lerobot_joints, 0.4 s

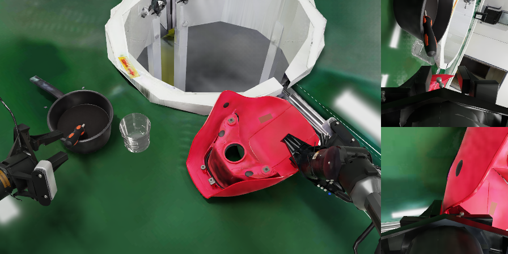R joints 8 112 -77 7 34 41, 458 -213 87, 43 13 -89, 52 77 36, 7. L joints 23 91 -38 78 -47 28, 385 294 161, 82 -44 -37, 44 7 90, 39. Camera -10 0 863, 57 4 -82, 13 -99 4
{"right_j1.pos": 8.0, "right_j2.pos": 112.4, "right_j3.pos": -76.6, "right_j4.pos": 6.7, "right_j5.pos": 33.9, "right_j6.pos": 41.5, "right_grip.pos": 8, "left_j1.pos": 23.3, "left_j2.pos": 90.7, "left_j3.pos": -37.7, "left_j4.pos": 78.0, "left_j5.pos": -47.4, "left_j6.pos": 27.5, "left_grip.pos": 47}

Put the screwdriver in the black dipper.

{"right_j1.pos": 7.7, "right_j2.pos": 112.5, "right_j3.pos": -76.0, "right_j4.pos": 7.3, "right_j5.pos": 34.0, "right_j6.pos": 41.4, "right_grip.pos": 0, "left_j1.pos": 25.4, "left_j2.pos": 96.2, "left_j3.pos": -41.5, "left_j4.pos": 82.8, "left_j5.pos": -46.8, "left_j6.pos": 21.7, "left_grip.pos": 47}
